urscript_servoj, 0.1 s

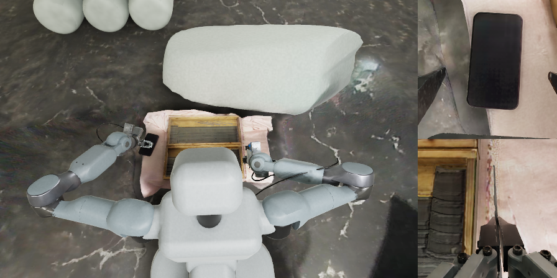R joints 0 23 -67 126 112 -12 58, 411 -219 304, 50 2 -87, 5 -100 0, 4. L joints -17 -15 73 -100 -94 36 -12, 527 355 320, 48 -14 -86, -28 -96 0, 101. Camera -169 -9 1533, 50 0 -87, -3 -100 -2
servoj([0.0026, 0.3931, -1.1686, 2.2064, 1.9546, -0.2149, 1.0066]) # right
rq_move(246) # right
servoj([-0.2928, -0.2682, 1.2749, -1.7408, -1.6399, 0.6269, -0.2166]) # left
rq_move(0) # left

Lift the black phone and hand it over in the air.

servoj([0.0040, 0.3948, -1.1683, 2.2070, 1.9536, -0.2182, 1.0060]) # right
rq_move(255) # right
rq_move(2) # left
